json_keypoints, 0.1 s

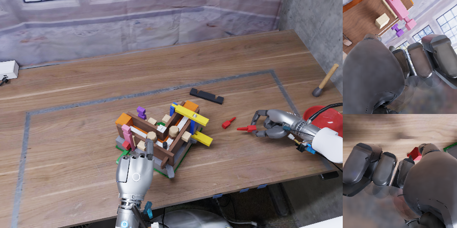R 473 -305 58, 19 56 -80, -94 33 1, 15, tips -29 -145 245, -28 -170 248, -8 -135 151, 11 -139 143, 32 -146 135. L 404 80 178, 80 -17 -58, 58 -9 81, 25, tips -21 150 239, -20 182 240, 0 141 147, 18 144 139, 35 150 128. Camera 48 86 883, 55 -12 -83, -21 -98 0
{"right": {"points": [450.5, -372.8, 154.5, 489.7, -311.1, 57.7, 456.4, -299.3, 58.2], "thumb": [-28.6, -145.2, 245.0], "index": [-28.4, -170.3, 247.6], "middle": [-8.2, -134.8, 151.4], "ring": [11.0, -138.5, 142.9], "little": [32.3, -146.0, 135.2]}, "left": {"points": [308.1, 100.8, 247.9, 416.5, 78.1, 196.5, 390.6, 82.0, 159.8], "thumb": [-21.2, 150.0, 239.3], "index": [-20.4, 182.4, 239.6], "middle": [0.2, 141.2, 146.5], "ring": [17.9, 144.5, 138.6], "little": [35.4, 150.0, 128.3]}}

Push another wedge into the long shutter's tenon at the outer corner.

{"right": {"points": [435.1, -366.7, 168.2, 471.8, -296.7, 77.4, 453.4, -288.8, 78.3], "middle": [-8.3, -134.9, 151.3]}, "left": {"points": [308.1, 100.8, 247.9, 416.2, 78.1, 196.2, 390.8, 82.0, 160.2], "index": [-20.4, 182.5, 239.7], "ring": [17.9, 144.5, 138.5]}}
